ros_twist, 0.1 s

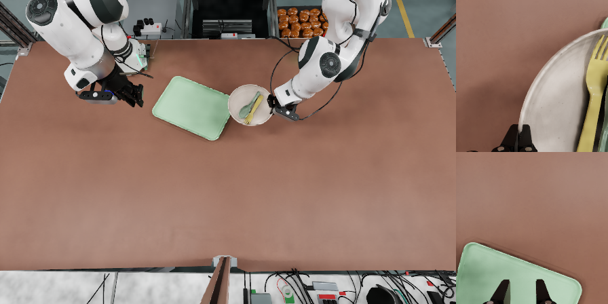R 451 -293 367, 1 14 -99, -10 -98 -14, 26. L 383 205 184, -11 -29 -95, -32 -89 31, 5. Camera 865 31 1042, -33 -2 -94, 0 100 -2

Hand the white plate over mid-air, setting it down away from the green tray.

right_twist: {linear: {x: -0.120, y: 0.210, z: -0.098}, angular: {x: 0.15, y: -0.03, z: -0.22}}
right_gripper: {position: 0.026}
left_twist: {linear: {x: 0.043, y: -0.161, z: 0.006}, angular: {x: 0.00, y: 0.00, z: 0.00}}
left_gripper: {position: 0.000}
